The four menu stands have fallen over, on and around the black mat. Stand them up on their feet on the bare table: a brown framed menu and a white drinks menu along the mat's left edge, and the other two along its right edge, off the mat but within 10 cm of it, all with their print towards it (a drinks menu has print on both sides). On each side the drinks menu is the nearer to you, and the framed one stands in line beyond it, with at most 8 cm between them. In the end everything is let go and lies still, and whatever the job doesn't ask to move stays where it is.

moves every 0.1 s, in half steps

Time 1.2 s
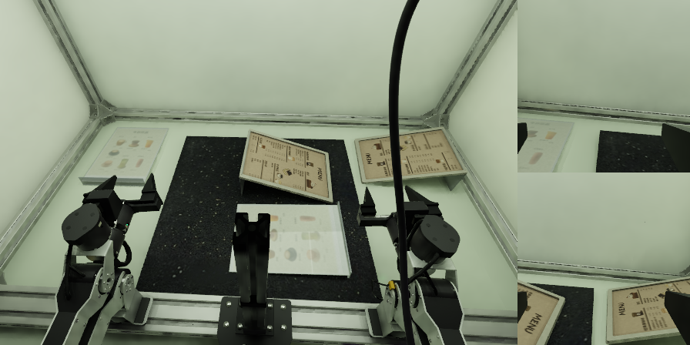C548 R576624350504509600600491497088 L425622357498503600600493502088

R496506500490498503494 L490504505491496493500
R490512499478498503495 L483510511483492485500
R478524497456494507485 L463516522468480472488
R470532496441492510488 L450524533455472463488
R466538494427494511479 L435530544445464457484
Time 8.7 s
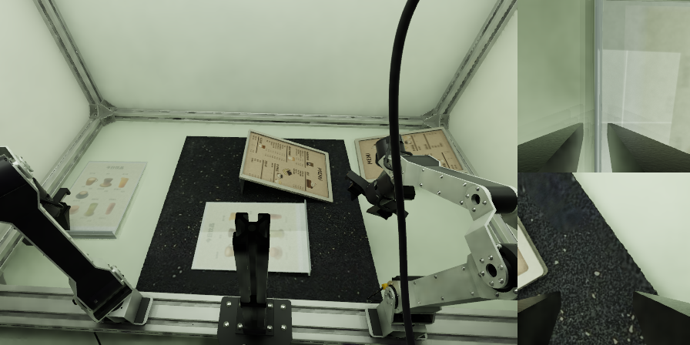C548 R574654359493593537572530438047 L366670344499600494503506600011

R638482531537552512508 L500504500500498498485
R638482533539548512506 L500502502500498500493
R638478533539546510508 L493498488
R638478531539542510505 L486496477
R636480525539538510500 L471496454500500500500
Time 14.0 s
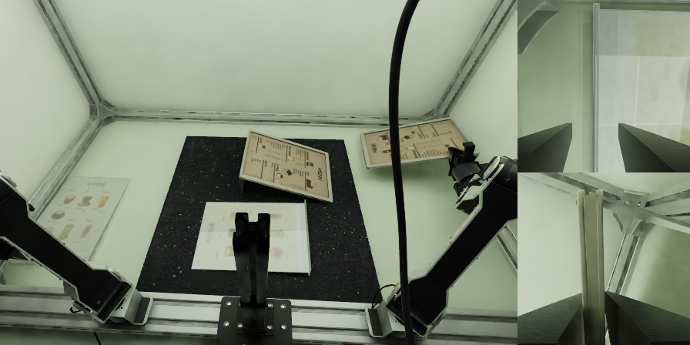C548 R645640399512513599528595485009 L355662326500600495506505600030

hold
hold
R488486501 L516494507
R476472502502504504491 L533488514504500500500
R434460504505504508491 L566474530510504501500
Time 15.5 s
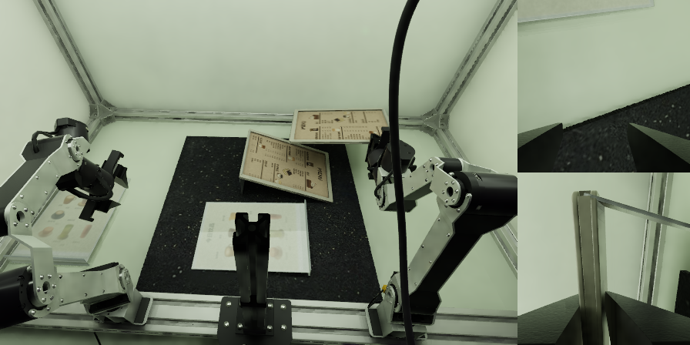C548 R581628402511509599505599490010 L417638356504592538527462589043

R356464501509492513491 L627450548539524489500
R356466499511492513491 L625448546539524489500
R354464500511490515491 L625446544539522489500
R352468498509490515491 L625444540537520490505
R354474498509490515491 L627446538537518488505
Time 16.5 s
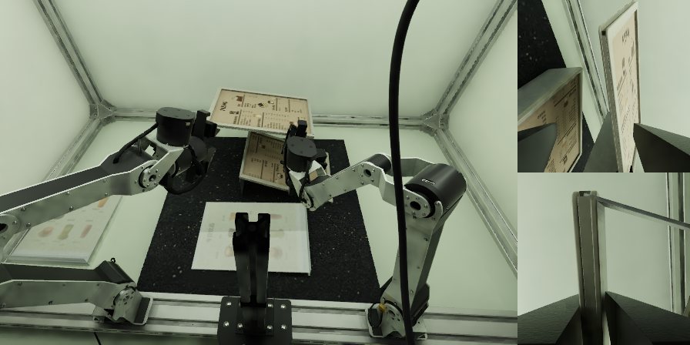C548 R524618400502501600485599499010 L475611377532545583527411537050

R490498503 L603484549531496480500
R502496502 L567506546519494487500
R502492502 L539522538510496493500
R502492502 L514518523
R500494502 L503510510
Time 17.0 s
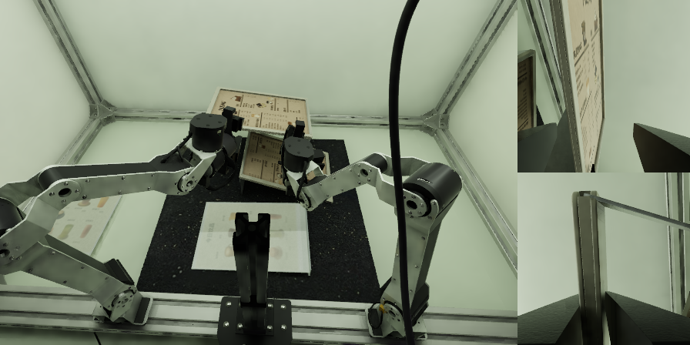C548 R523618401502501600484599500010 L490609386534526590516404522050

R500494502
hold
hold
hold
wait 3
L500506504504500498500
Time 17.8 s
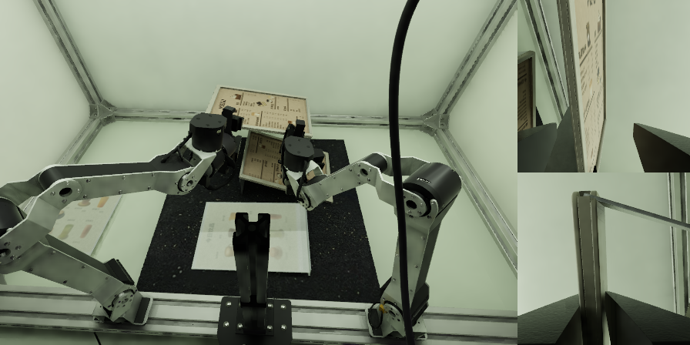C548 R523618401503500600484599500010 L490609387533525591515403521050

L501512508510500497500
L499526514512502497496
L499538518512502499500
L502540532510502499492
L509540542508502499494
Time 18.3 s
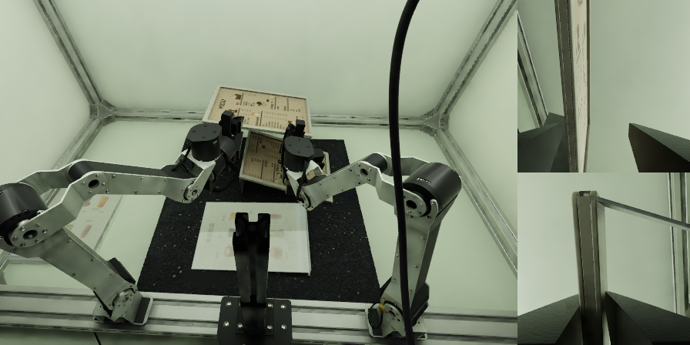C548 R523618401503500600484599500010 L491611392535511593510401508042

L513534549504500502491
L519526553498500502493
L521512551498502502492
L521506545500502500495
L512508525500500500467
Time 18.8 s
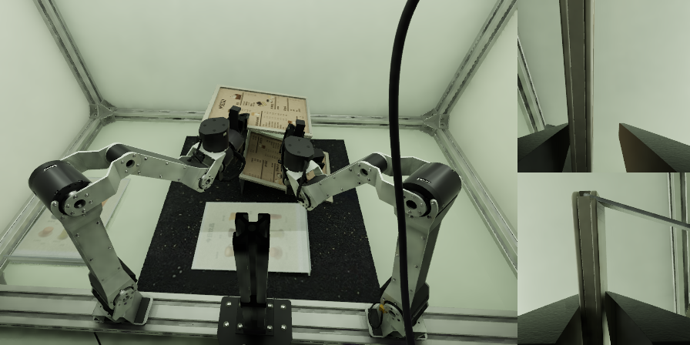C548 R523618401503500600484599500010 L494615403535510593510401507031

L507508510498500502469
L502502502500500502485
L502498500500500500493
L502498500500500500492
L502500500500500500492
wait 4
R500502500500500498517
R500502500500500498517
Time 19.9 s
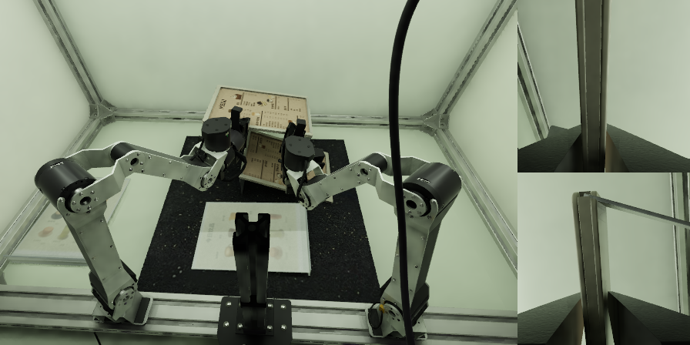C548 R523617401503499600482598502019 L494617404535512593511401509008

R500506500498500498512
R500510498 L502494500
R500510498 L502492500
R500508498 L502492500
R500508498 L502494500
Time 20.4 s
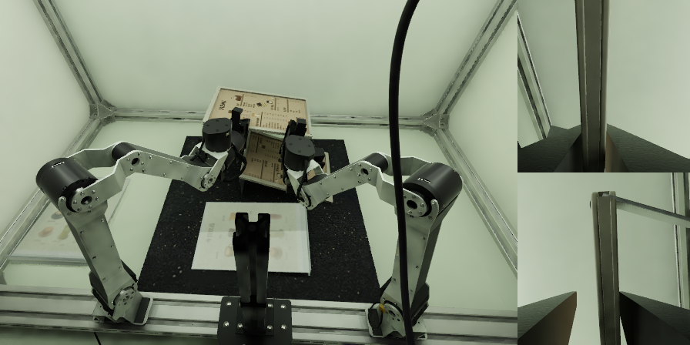C548 R523617401503499600483598501026 L494617404535513593512401509008

R499508480498500498513 L502494500
R498506462498500498513 L500494500
R496508444498498498518 L498490502
R496508436498498498512 L498486502
R498510436496500496506 L481486511506500496492
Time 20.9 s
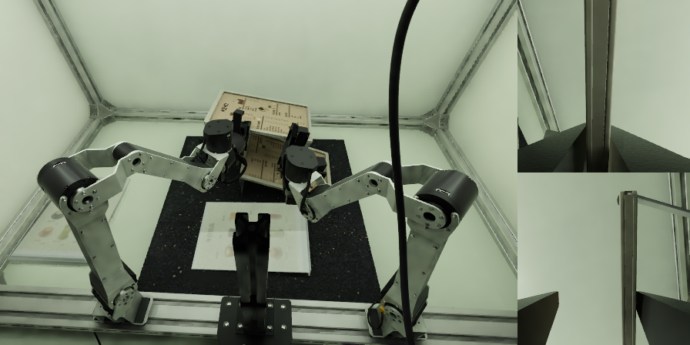C548 R523615392503498600481598503049 L495619403536515592514401510009

R498514440496500494500 L463486520506502498492
R491530452491496493505 L426492535506502496492
R481546461485492491505 L400490541505502490492
R463572450475486488515 L380486542507502482492
R448590433469480484513 L374482542509502477492
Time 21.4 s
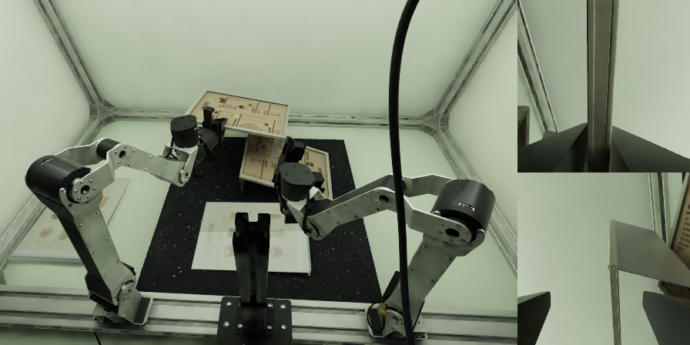C548 R518619381498503600481598497059 L478622411540513591510401510009

R441598424467478480517 L374484540508504475492
R443598422469478480511 L374490540509506477492
R460580442473480482506 L374500536509508483492
R478566465477486481500 L374506536507508488492
R495546484485494485500 L374510530508506495492
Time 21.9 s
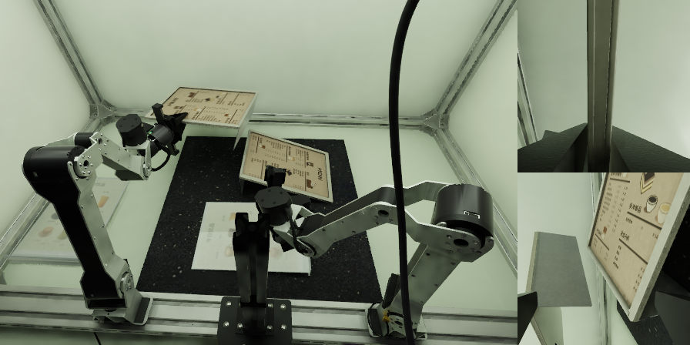C548 R506635367483525595493596474075 L445623420549502587494400506009

R501528492491498491500 L371512526510504499492
R504524496493498492500 L371516518508500505492
R506524496495498492500 L371524512507496508492
R508524497495500492500 L372526502507492512492
R508524497495500492500 L373526496505490514492
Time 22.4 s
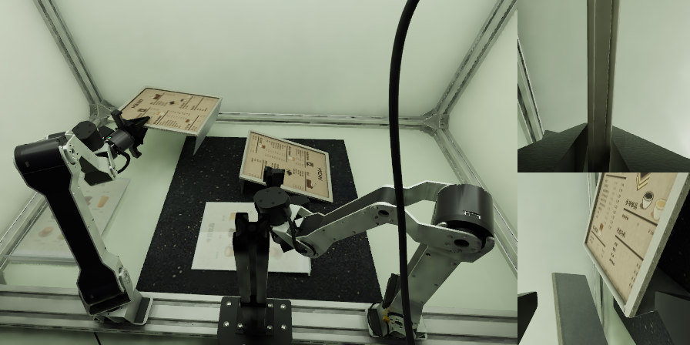C548 R505635366482526595493596472075 L413630422547500588501400500009

R506520498495500492500 L373526490503486514492
R504516498496500494500 L375524486503484514492
R502508498 L381524486503484512492
L385522487503484510492
L413518494502490506492
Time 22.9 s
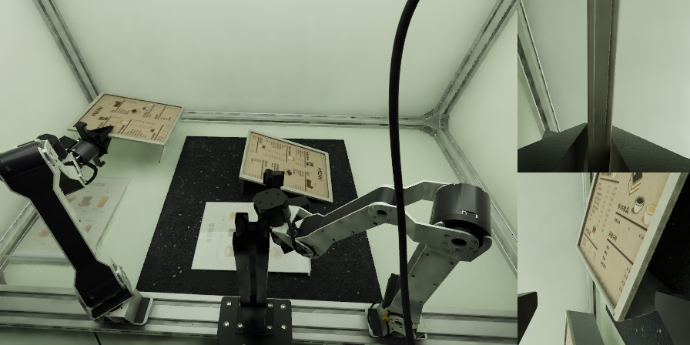C548 R506637366483528594496596471075 L384636419534502594512401498009

L440512496502494502492
L476504500
hold
L504494500
L504492500
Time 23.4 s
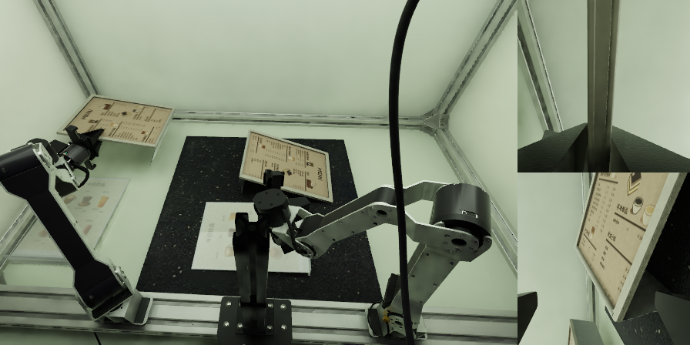C548 R506638366483529594496595470075 L378638419532502595513401498009

L504494500
L502494500
L502494500
L502494500
L500496500
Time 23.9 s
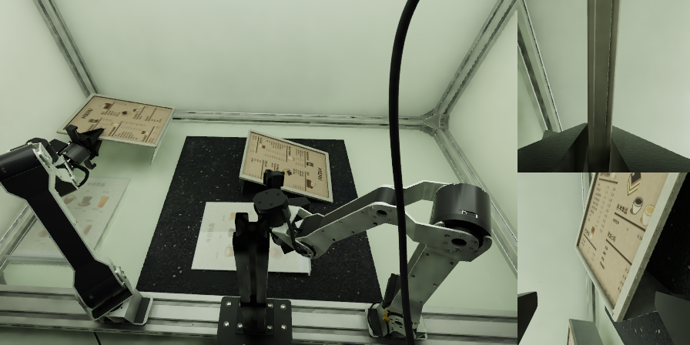C548 R506638366483529594496595470075 L378637419532502595513401497009

hold
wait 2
R498504504504500504500 L494496502503502512492
R498508506507500508500 L490492503506502524492
R499520510507502512500 L484482507506500538492
R501528516509504513500 L478474507507498550492
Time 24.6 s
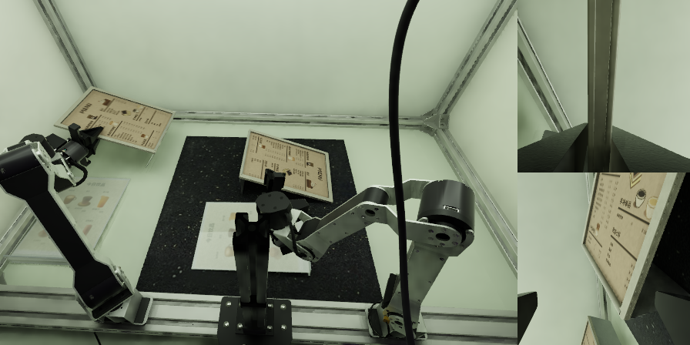C548 R505638367482522596487596476075 L377636420534506594534406493009

R501534520509504513500 L498482504503494544492
R501540520509502513500 L518494503498488534492
R500542528509504515500 L552500499496492538492
R498546536509504515500 L582498495497502544492
R495540548507504510500 L590484494501504546492
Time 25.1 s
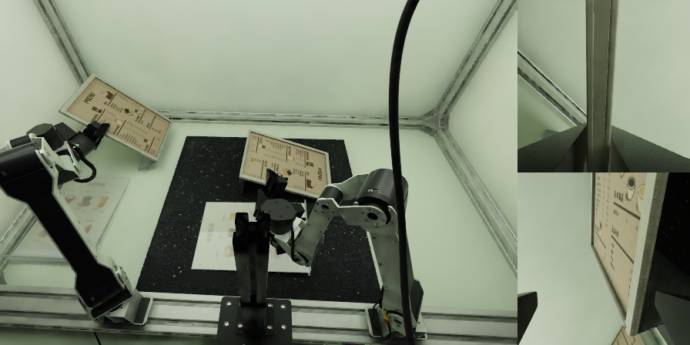C548 R504644374481509598471594485075 L384634420523516596568427496009

R494532559504502504500 L588484492499502546492
R492518561 L582490491499500546492
R494510561 L580496491499500544492
R493506553 L566502492500500534492
R495504546 L554504494500502526492
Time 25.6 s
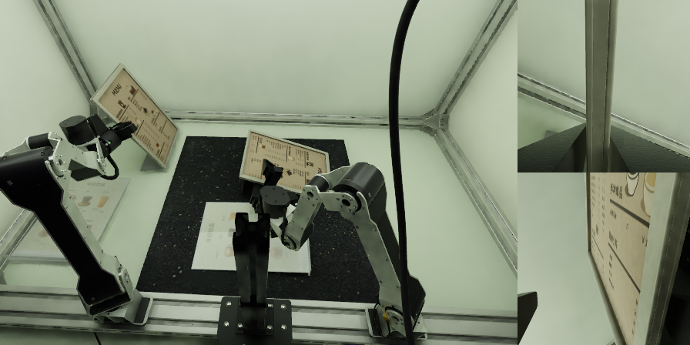C548 R502647386481507598468594487075 L401631420515522596589455496009

R496502528500504498483 L540506495499500522492
R499500514502504498483 L534508496499500518492
R498498506504504498473 L522510497499502510516
R498498504504506498481 L510508497498502504516
R498494504504506500472 L501508480496500500523
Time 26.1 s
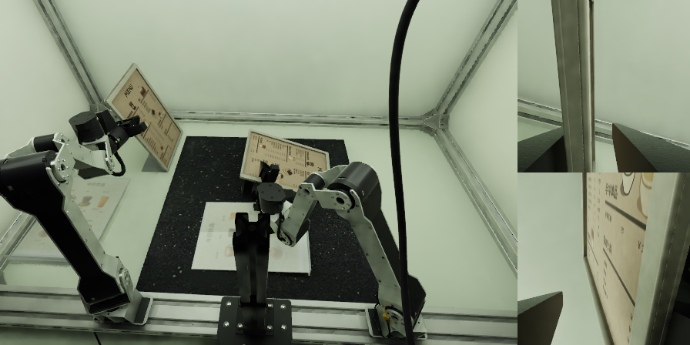C548 R502649390484508598470595487044 L406626420512518598595469494022

R496488506506504502480 L499528458488500497513
R496482506508506501473 L496528436484500497516
R497480508508506501482 L489520425484498497511
R496480506508504503483 L491516428486498497505
R496484504506502504491 L494520438486500497500
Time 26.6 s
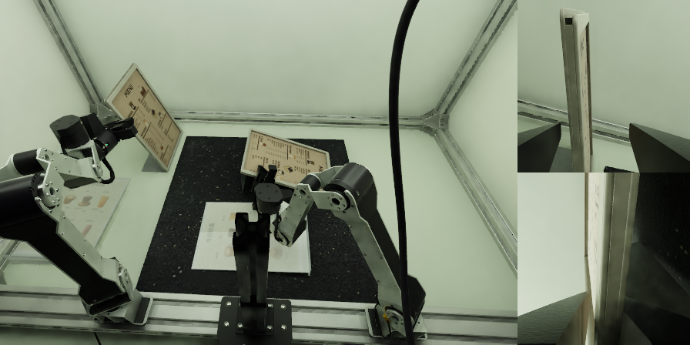C548 R501649390486507599471595489009 L405619407513517598595470493044

R498460504506502504491 L497532460486500495500
R498436504504502504491 L499542480486498495500
R498418502506502504491 L501548490484500495500
R498406502509502507491 L501552492484500495500
R496424502510500507492 L499552492484500495500
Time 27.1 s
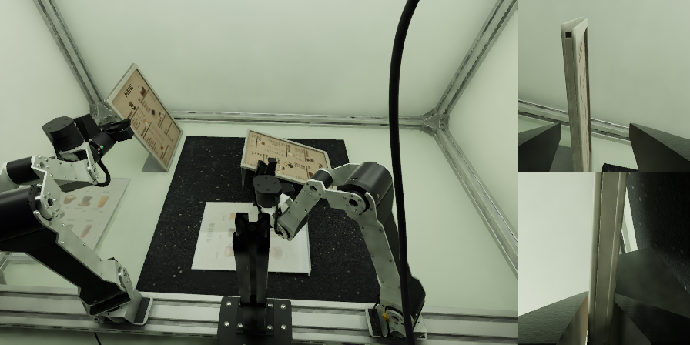C548 R501642390487510599473596487009 L405618404513517598595470493044

R496438504513500509492 L499552492484500495500
R496454504510502507491 L500540494488500495500
R498462504508502505491 L500524498492500497500
R498462504508500505491 L500510498
R498458504510502507491 L500504500
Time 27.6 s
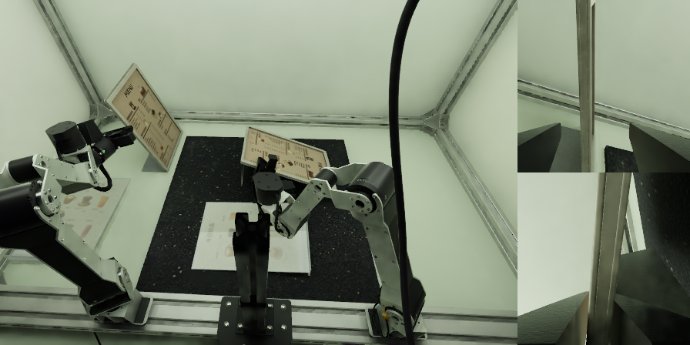C548 R501639390487508599472595489010 L405624404513523596594468495044

R498466504508502505491
R498482504
R498492500
hold
hold
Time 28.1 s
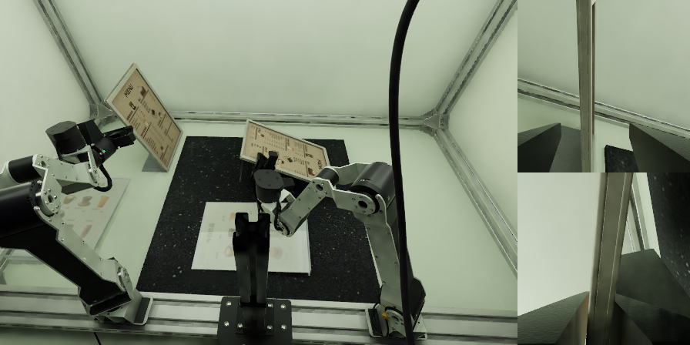C548 R501636391487505599470595491010 L405624403513523596594467495044

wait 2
R516500505502498500491 L517504491494500498500
R535502510504496498491 L533508484488500497500
R571508519503496492491 L568506470482504495500
R598512528503498486491 L594506460474508494500
R620510534503502484491 L617502450470512494500
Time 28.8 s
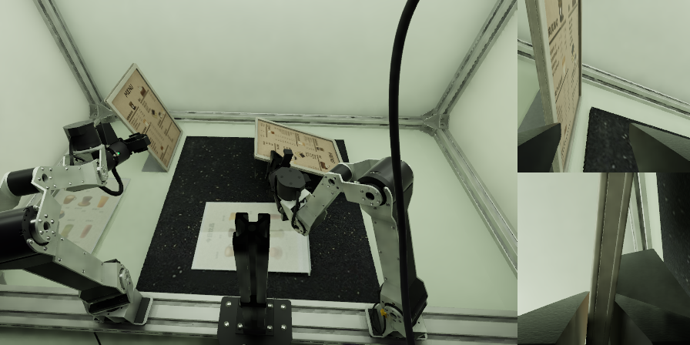C548 R513637394483503598477597493010 L418629397516542589593463500044

R629504536503504484491 L625496450472514494500
R628502534503504484491 L631496447470518496500
R630498532505504486491 L629498446468518496500
R630496530505502490491 L627502444466518498495
R630498530505502490491 L626506442464518502495
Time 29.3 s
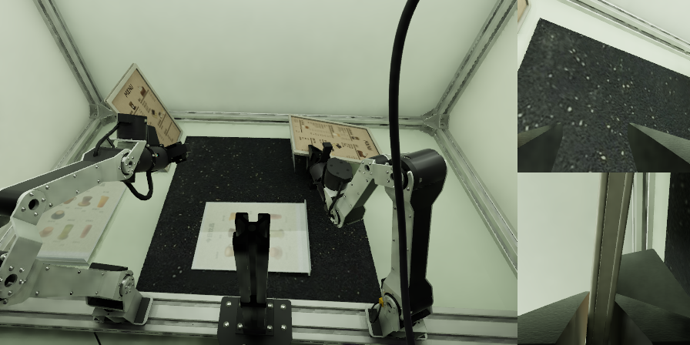C548 R542638402482503598490599495010 L449633382528568568592460502041

R632498527505504490491 L624508438462518504500
R632496525505502492491 L622510434462520506500
R632500523505502488491 L622514434463520510500
R634502521505504484491 L622514434465518512500
R635502517503506482490 L622512434467518512500
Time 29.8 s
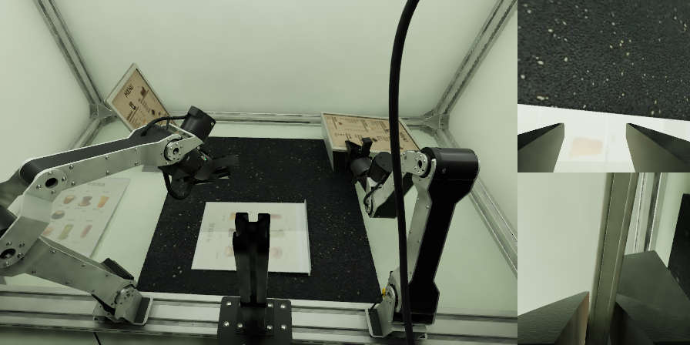C548 R568639407481503598500600497010 L475636366530587540594467502040

R635502511503506478490 L622512434469518510500
R633502503502506472490 L624510434472516508495
R632502499504506468490 L626510434474516508495
R624510492507504457490 L626510430474516506500
R613518489509502447490 L626512430476514504500
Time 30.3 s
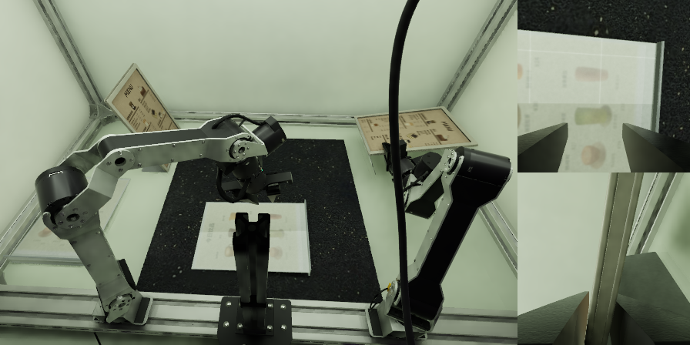C548 R598641407485507599528596497011 L504639348526596513596474497035

R558540492507498449490 L624514428478512505500
R506556500503496454490 L622518428478510507500
R466556502499496456490 L608528435485508515500
R454544503497498456490 L595538444491504523500
R456528501497500456490 L558538466502502526500
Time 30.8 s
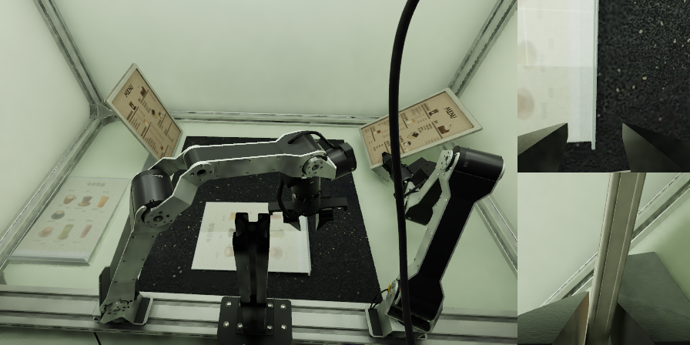C548 R601652407489512599572570499011 L531644331514599497599486495035

R458526499495500458490 L527536488508502524500
R460528499495500460490 L508520499505500514500
R464530498496500462490 L508506499
R472528498496500470490 L504496500
R478524497497500478490 L502496498
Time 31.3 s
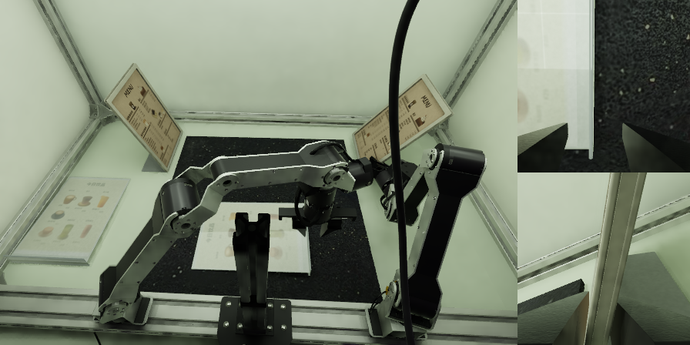C548 R594656407495517598591542498011 L533648330505600499600495494035

R484522495497500484490 L502496498
R488522495497500486490
R492516497498500494514
R496512496498500502514
R496516494494500504511
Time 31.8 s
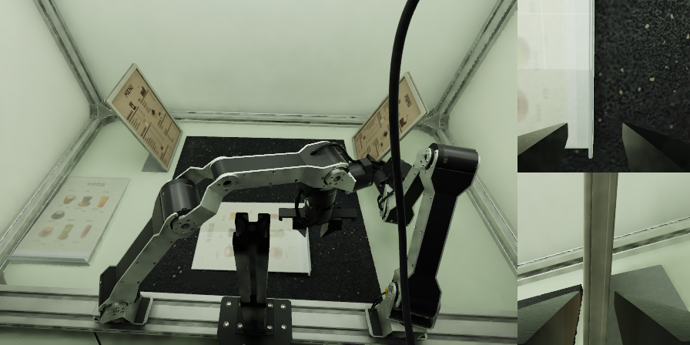C548 R592655408497514599596529498022 L533648330505600499600495494035

R495534488486500507500
R495538488486500507500
R495540488487500509500
R495532490488500507500
R498516474490500505512
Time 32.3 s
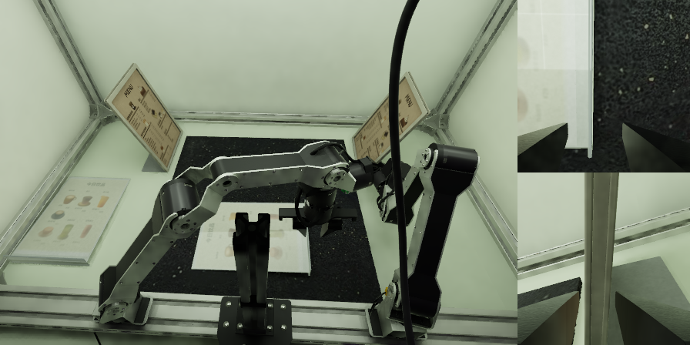C548 R592658407497517598595531497026 L533648330505600499600495494035

R499498460494498502512
R500480444496498502516
R506468433498500500511
R504464438498500500506
R504466446
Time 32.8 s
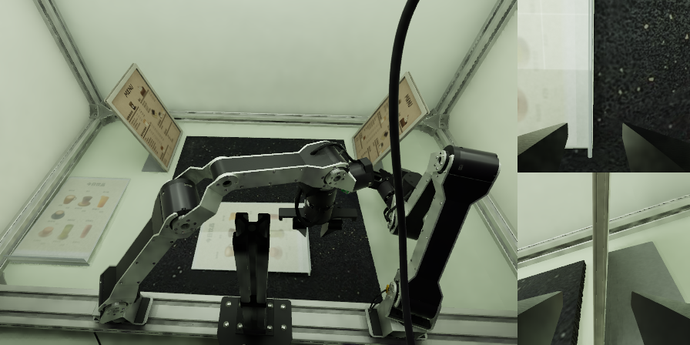C548 R591655394495522597594533497044 L533648330505600499600495494035

R504474470
R503488490
R500494498
R500498500
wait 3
L500516500
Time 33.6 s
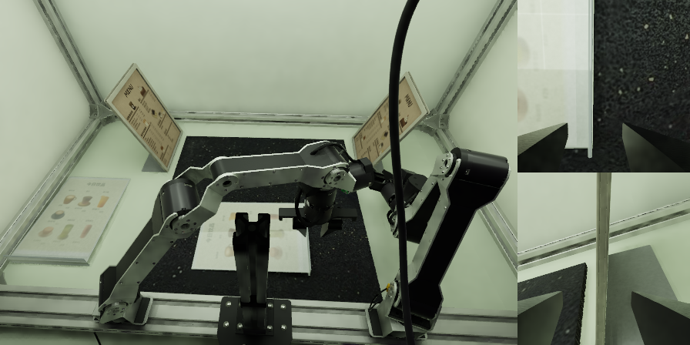C548 R592653391496521598595533497044 L533648330506600499600494494035

L500530500
L496556500498500502494
L492574501498500502494
L490574499498500504493
L488566497
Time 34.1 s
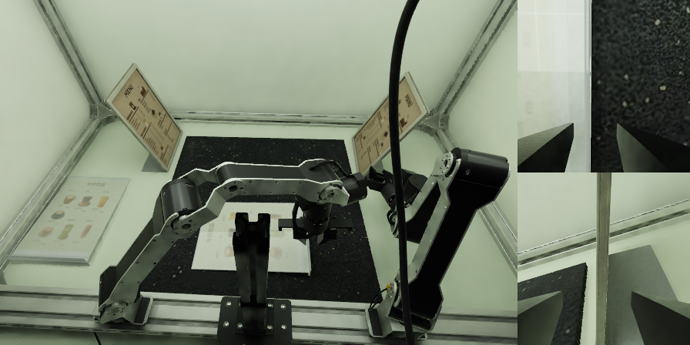C548 R592653391496522598595533497044 L533658330507600500600493494028

L494550498498500502494
L494542500
L494526500498500502484
L494514500498500502486
L496506502500500502493
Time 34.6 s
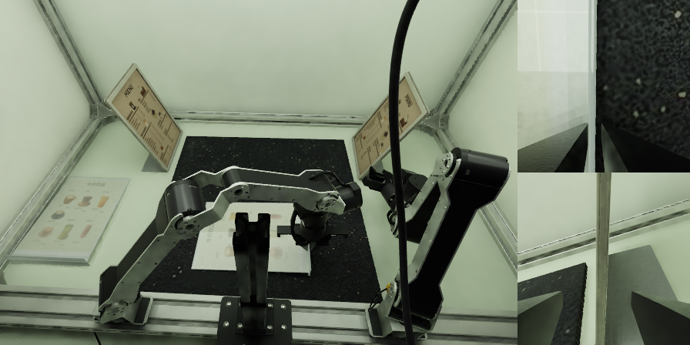C548 R592653391496522598595533497044 L533666330506600500600494494007

L498504502
L498504502
L498506500
L498504500
hold
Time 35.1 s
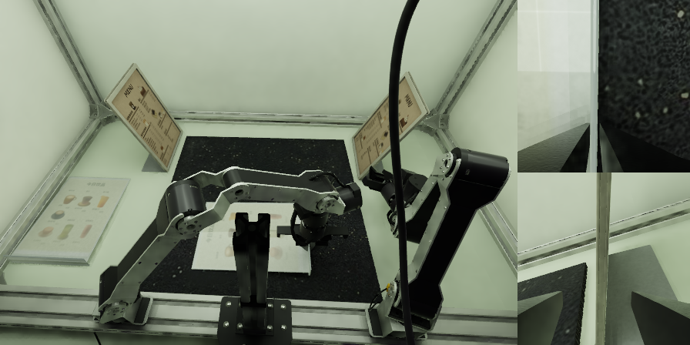C548 R592653391496522598595533497044 L533666330505600500600495494006

L500500502500500500495
L500500502500500500495
hold
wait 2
L505500520498490500497
L510498537498480500497
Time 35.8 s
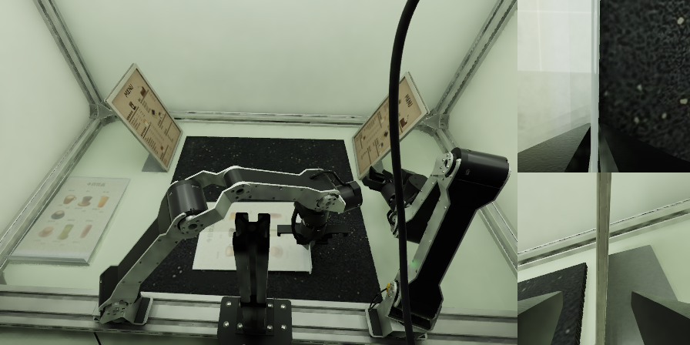C548 R592653391496522598595533497044 L533666331505600500600495495003

R485494491497496488500 L517486569492466497497
R473490482494494476500 L520474585484460495497
R440476468495488458500 L512460597479454491497
R415464459494482442500 L506454598479454487497
R397454453498474436500 L496448592479454483497
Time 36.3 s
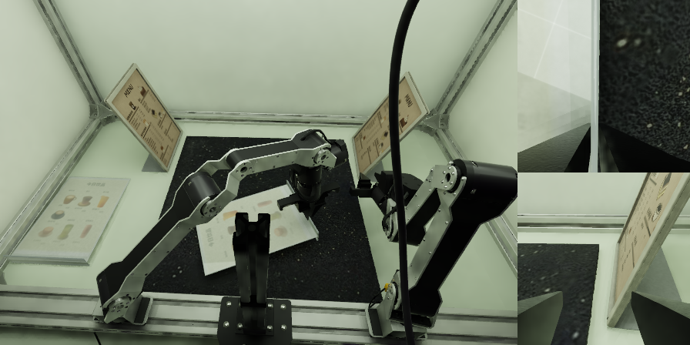C548 R580651384496531595600497506044 L534660352511598486594494535003

R393442453504468434500 L490444591479454481497
R395444451506466433500 L476442586476454477497
R397442451510464435500 L465442582478454477497
R401444452512462437500 L449442571480454475497
R403446452512460437500 L442438564484454473497
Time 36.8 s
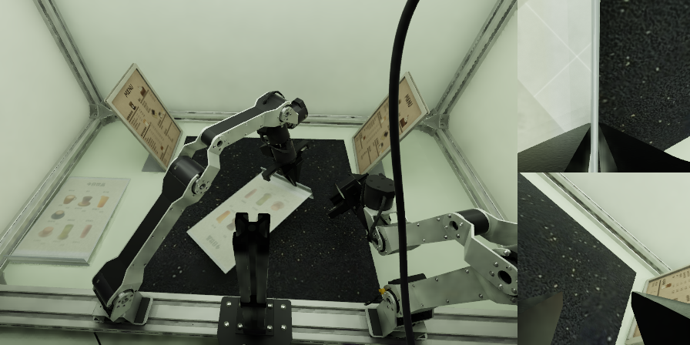C548 R559644373489536593578445530044 L527650370533591477573491568003

R405450452514460439500 L431440547488452473497
R403450452514458441500 L426446535490452477497
R400452448514458441500 L439458512493466482497
R398450446514456441500 L454470501497476488497
R400452442512456441500 L480480493497488492497
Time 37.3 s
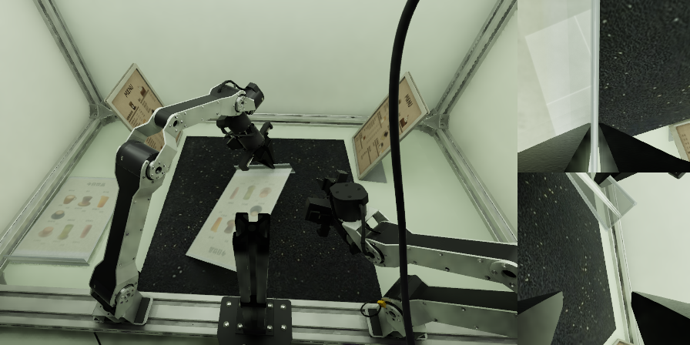C548 R537637361480540590518412543044 L512642380554583486543487589003

R402452440512456443500 L495484492
R408454440514456441500 L504488496
R416458441514458441500 L504488496
R435468454512464441500 L504488496
R452480465512468441500 L504486498
